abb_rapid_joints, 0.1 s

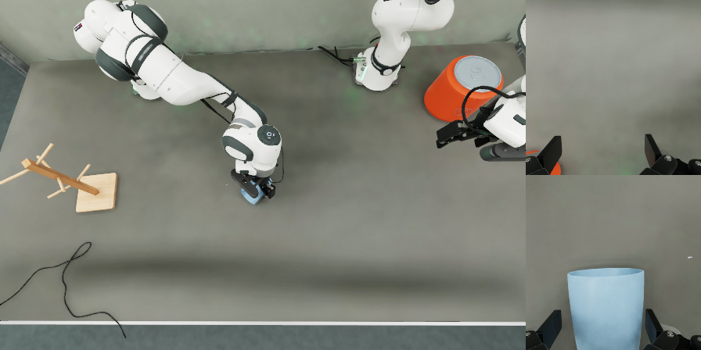R joints 31 51 19 -80 -35 124 112, 530 -29 42, 17 -17 -97, -71 -70 0, 89. L joints -6 0 2 -94 -1 91 -3, 542 489 440, -5 -2 -100, 0 -100 2, 89. Camera 820 42 1047, -33 -4 -94, 1 100 -5
T_ROB_R: MoveAbsJ [31.3,51.2,19.1,-79.7,-34.9,123.6,111.9], vmax, fine, tool0;
T_ROB_R: g_MoveTo 88.7;
T_ROB_L: MoveAbsJ [-5.8,-0.2,2.3,-93.7,-1.0,90.5,-3.2], vmax, fine, tool0;
T_ROB_L: g_MoveTo 89.3;

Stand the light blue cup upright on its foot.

T_ROB_R: MoveAbsJ [20.4,49.9,26.6,-82.2,-24.9,125.9,99.8], vmax, fine, tool0;
T_ROB_R: g_MoveTo 89.4;
